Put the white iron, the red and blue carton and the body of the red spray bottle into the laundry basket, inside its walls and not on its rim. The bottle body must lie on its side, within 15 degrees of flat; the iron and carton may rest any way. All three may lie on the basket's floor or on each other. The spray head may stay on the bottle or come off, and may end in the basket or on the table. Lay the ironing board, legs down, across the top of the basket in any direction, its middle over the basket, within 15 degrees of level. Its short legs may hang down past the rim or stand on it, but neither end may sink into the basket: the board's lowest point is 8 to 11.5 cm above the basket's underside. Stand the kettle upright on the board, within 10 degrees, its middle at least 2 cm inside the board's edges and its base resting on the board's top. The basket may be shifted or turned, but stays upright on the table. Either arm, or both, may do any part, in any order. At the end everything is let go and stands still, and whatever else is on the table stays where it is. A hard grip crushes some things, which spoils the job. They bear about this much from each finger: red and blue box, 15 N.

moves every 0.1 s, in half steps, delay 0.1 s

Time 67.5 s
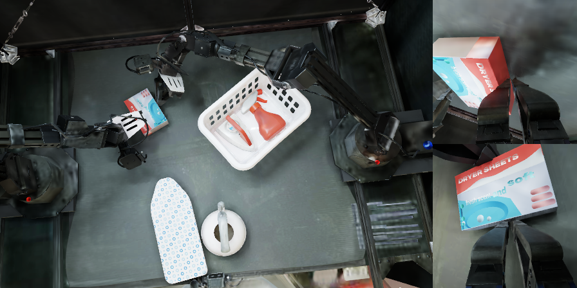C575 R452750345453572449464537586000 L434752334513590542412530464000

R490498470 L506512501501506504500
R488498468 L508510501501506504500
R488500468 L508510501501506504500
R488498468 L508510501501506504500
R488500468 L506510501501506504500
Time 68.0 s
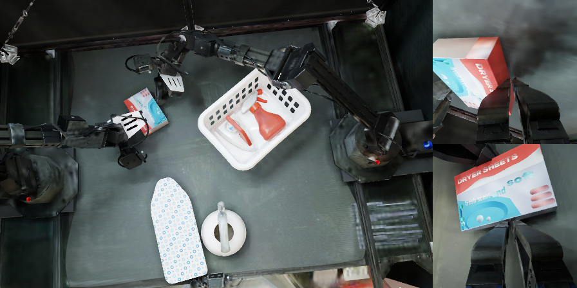C575 R452750346453572449464537586000 L434752334513590543412530464000

R488498466 L508510501501506504500
R488498466 L506510501501504504500
R488498466 L506510501499504504500
R488498466 L508510503501506504500
R490498466 L508510503501506504500
R488498466 L508510501501506504500
R490498466 L506510501501506504500
R490466466 L508490501501506504500
R490434466 L508470501499506504500
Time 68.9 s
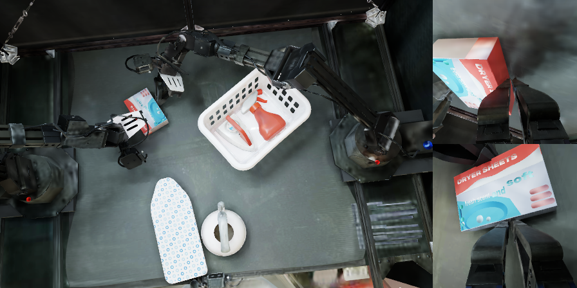C575 R452750346453572449465538586000 L434752334512590542411529464000

R490422466499496504500 L512452502
R488410468503496506500 L512446502
R492408467503500506500 L518442504502504500500
R498406466501500506500 L526438503502508500500
R505404462501500504500 L532432504502510500500
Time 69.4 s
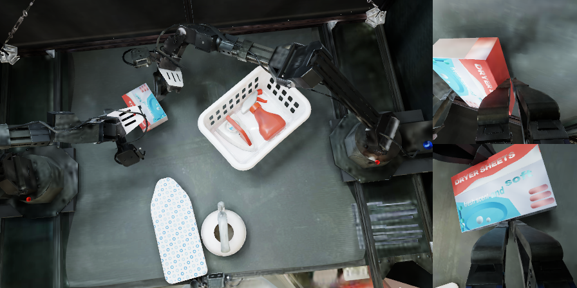C575 R453738346453573451467538587000 L435740334512590541410528466000

R509406461501502504500 L536428505502510498500
R514406457501504504500 L540428505502512498500
R516410456499504504500 L544428504504514499500
R526420457502508502500 L554440505504516499500
R534428454502510502500 L564450502504518499500
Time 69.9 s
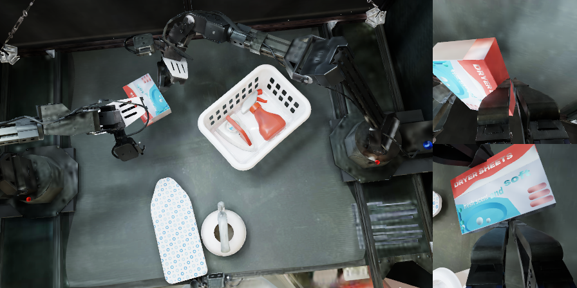C575 R459723346450574455475537589000 L441725335515590540409528471000

R544440453502512500500 L574458502504522499500
R550452454502514500500 L579468500504526501500
R554466457500516500500 L585476501504528501500
R556472457502518500500 L589480499504528501500
R558482459500518498500 L593486498502528500500
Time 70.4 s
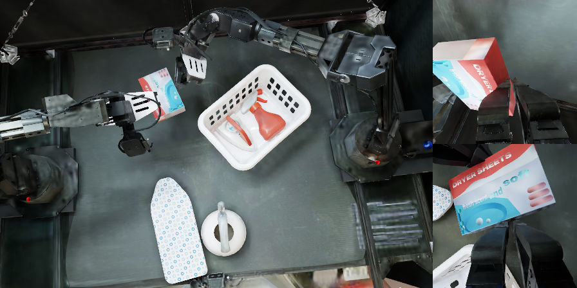C575 R473715344447577465489535593000 L453718336521590538405529484000

R560488459500518498500 L593490496502528500500
R561494464500520498500 L594494494504528499500
R563496466500520498500 L594496492504528497500
R563502468501520496500 L596500490503530496500
R564504472501520496500 L598500491502530498500
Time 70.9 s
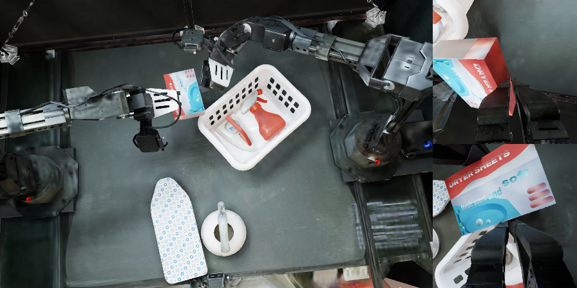C575 R489715341445580475507535594000 L468715337527590534404528501000

R566504476503520496500 L598500489503530496500
R565504478501520496500 L597500486503528496500
R565504480500522498500 L597502486503528496500
R567508484501522496500 L597504482502528498500
R568508489503522496500 L597504480500528498500
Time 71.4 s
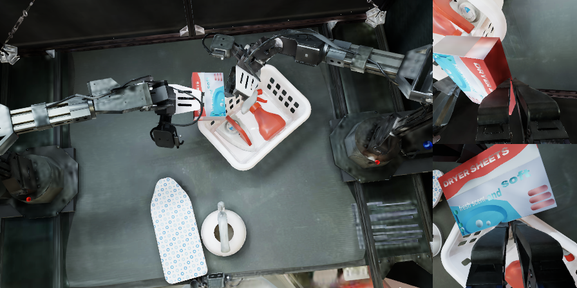C575 R505715338446582484525533591000 L484714338533590529406529517000

R568508491501522496500 L598504478500530498500
R570510491501522496500 L598502476500530498500
R569510495501524496500 L596502476500528498500
R542510499501516496500 L568506475500520498500
R538512501501514496500 L562506474500518498500
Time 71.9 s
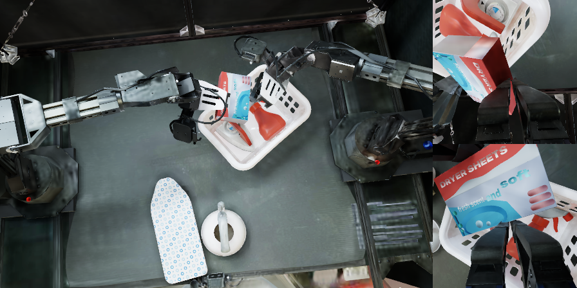C575 R520715336447584493539532586000 L499713338537590524410529533000

R540514499501516496500 L564506472498518498500
R542512499501516496500 L566506472498520498500
R526512501501510496500 L550508472500514500500
R520512501499508496500 L544508473500512498500
R520512501499510496500 L544506473500512498500
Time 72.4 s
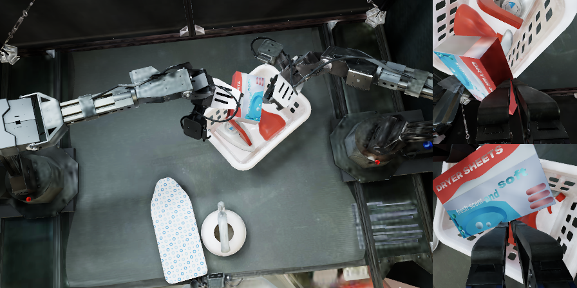C575 R527716335448585497547531582000 L506713339539589521413529539000

R520512501499510496500 L542508471500514500500
R518512500498508498500 L540508471498512500500
R516512500498506498500 L538508471498512500500
R514512500498506498500 L536508472500512498500
R514512500498506498500 L534510472500510498500
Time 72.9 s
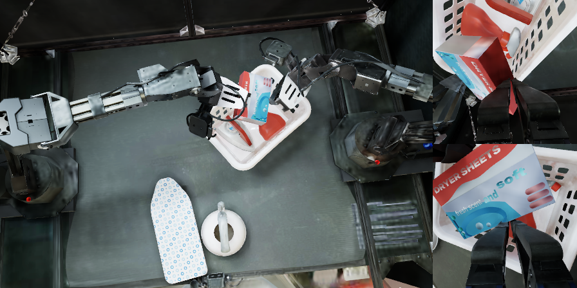C575 R532716334449586499551531580000 L511712339540589519415529544000

R512512502499506496500 L534510470500510498500
R508512503 L528510471500508500500
R502512502 L522510471498508500500
R498512502 L520510470498508500500
R498512502 L520510470500506500500
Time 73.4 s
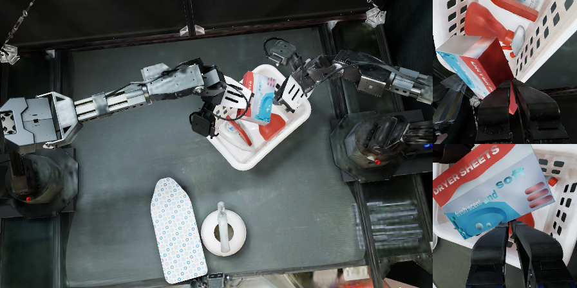C575 R533716334450586500553531579000 L512712339541589518416530545000

R498512502 L518512472
R498512502 L520512470500506500500
R496510503 L520512470500506500500
R496510503 L518514470500506500500
R498512502 L520512470500506500500
R498512502 L518514470500506500500
R498512502 L518512470500506500500
R497512504 L518512470500506500500
R496510503 L518514470500506500500
R498512502 L518512470500506500500
R502510500 L522516471500506500500
R504510499 L526522473498506498500
R509510495499502496500 L530526474498508498500
R509510495 L530528474498508498500
R507508495 L527528475500506498500
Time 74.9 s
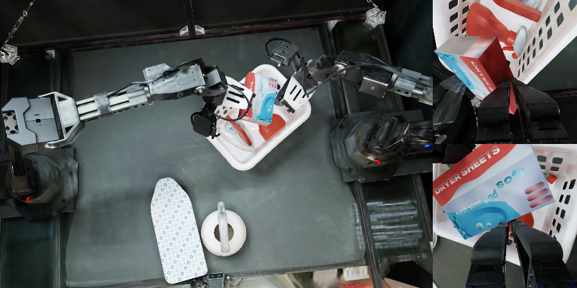C575 R535716334450587500554531578000 L514714339542589517417531546000

R507510495499502496500 L527526475498506498500
R507510493 L527530475500506498500
R507512493 L530532474498508498500
R507520493499502496500 L527536475498506498500
R507526493 L528544473498506498500
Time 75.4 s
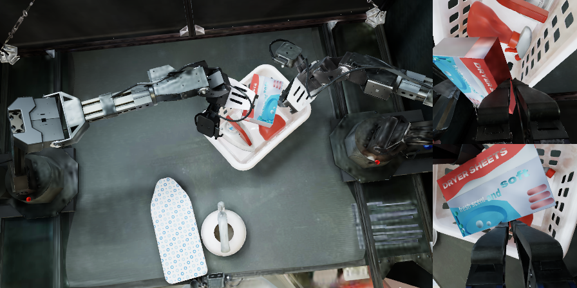C575 R537716333451587501556531577000 L516717339544588517417532546000

R503534494 L523550475500506500500
R498540498 L520556472500506500500
R496546499 L514560470500506502500
R494548499 L512558469500506502500
R494548499 L512558469498506502500
